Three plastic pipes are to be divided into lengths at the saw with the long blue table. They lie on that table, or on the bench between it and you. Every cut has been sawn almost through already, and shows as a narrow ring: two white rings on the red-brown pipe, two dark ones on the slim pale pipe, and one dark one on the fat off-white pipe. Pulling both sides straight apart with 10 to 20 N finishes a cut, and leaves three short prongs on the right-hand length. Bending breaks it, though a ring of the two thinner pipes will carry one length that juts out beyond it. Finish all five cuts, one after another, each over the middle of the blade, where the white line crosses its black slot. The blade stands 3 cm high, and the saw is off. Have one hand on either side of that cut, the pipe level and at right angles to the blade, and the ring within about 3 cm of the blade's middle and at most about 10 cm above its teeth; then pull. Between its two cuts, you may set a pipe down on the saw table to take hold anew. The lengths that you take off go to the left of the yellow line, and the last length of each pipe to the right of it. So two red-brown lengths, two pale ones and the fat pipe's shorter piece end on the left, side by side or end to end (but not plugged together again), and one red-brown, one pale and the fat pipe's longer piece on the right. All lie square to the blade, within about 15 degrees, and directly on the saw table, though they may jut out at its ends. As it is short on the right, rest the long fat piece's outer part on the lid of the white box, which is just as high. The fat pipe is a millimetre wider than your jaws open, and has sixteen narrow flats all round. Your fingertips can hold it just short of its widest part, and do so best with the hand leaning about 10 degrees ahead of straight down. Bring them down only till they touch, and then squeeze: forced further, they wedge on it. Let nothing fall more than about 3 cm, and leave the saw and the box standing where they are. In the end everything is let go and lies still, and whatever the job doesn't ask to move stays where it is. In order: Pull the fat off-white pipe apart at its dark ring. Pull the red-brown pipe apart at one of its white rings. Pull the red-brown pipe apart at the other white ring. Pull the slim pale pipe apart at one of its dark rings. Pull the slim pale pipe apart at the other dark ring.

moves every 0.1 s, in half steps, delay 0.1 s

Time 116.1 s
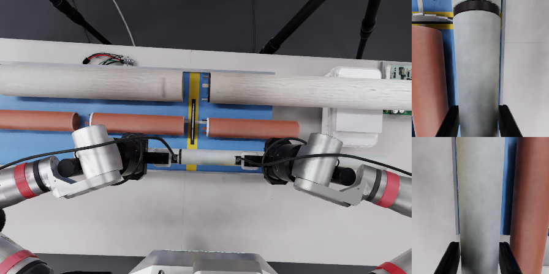C592 R545719232481598497504504600042e611637207 L459718236519598495496496400043e390647213

R511494529 L511498529
R511494529 L511496529e513486525
R509494528 L511496529e513480527
R509494530 L509496530
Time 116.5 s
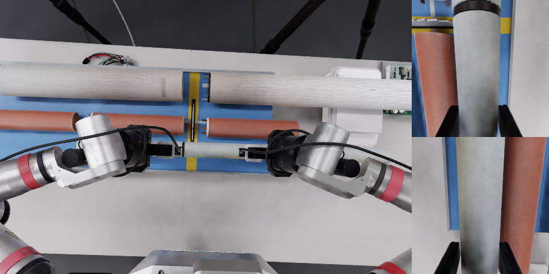C592 R548718238481598497504504600042e611636207 L461718241519598495496496400043e392646217

R509494528 L511496529
R507494520 L507498520
R507496520 L507498520
R507498524 L507500524e513484521
